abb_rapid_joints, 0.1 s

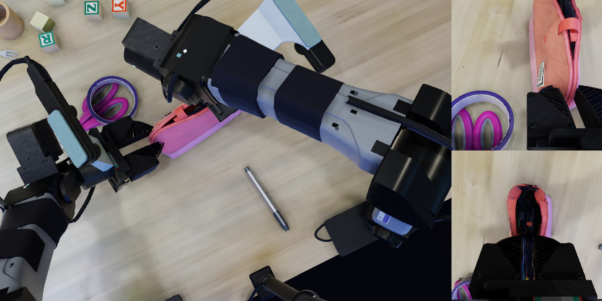R joints 35 111 92 -74 18 114, 324 -92 105, 15 -28 -95, -97 -21 -9, 13. L joints -5 101 45 -12 61 64, 305 58 64, 11 -88 -47, -99 -13 2, 23. Camera 149 -2 764, 11 -5 -99, -43 -90 0
T_ROB_R: MoveAbsJ [34.5,110.9,92.2,-74.0,17.8,113.6], vmax, fine, tool0;
T_ROB_R: g_MoveTo 13.3;
T_ROB_L: MoveAbsJ [-4.8,100.7,45.1,-12.5,60.6,64.2], vmax, fine, tool0;
T_ROB_L: g_MoveTo 22.7;

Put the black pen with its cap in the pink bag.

T_ROB_R: MoveAbsJ [34.9,111.2,92.6,-74.1,17.7,113.8], vmax, fine, tool0;
T_ROB_R: g_MoveTo 27.2;
T_ROB_L: g_MoveTo 0.0;
